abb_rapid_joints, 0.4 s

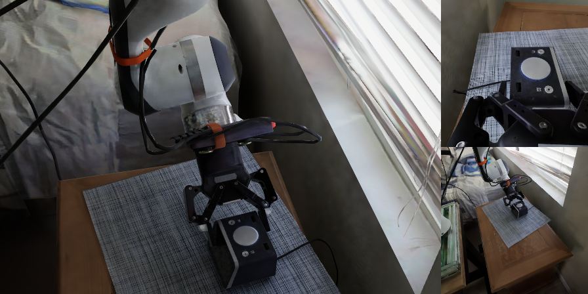R joints 6 56 20 -110 -74 104 -10, 471 41 43, 5 -82 -57, -100 -6 0, 87. Camera 299 -505 788, 18 71 -69, 97 -25 0
MoveAbsJ [5.9,55.7,20.2,-110.3,-74.4,104.1,-10.4], vmax, fine, tool0;
g_MoveTo 86.8;

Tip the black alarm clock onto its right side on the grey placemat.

MoveAbsJ [5.9,55.6,20.2,-110.6,-74.4,104.1,-10.4], vmax, fine, tool0;
g_MoveTo 82.5;
